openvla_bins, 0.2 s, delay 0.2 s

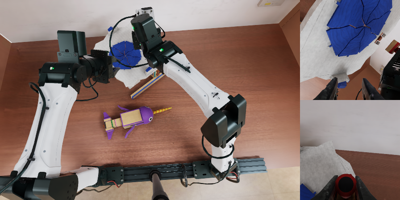R -25 -274 642, -17 -65 74, 98 -17 7, 17. L -121 -130 587, 47 -28 84, 6 -94 -35, 24. Camera 786, 0 -32 -95

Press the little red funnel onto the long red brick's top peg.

129 128 131 127 129 130 0 129 129 130 129 128 130 64
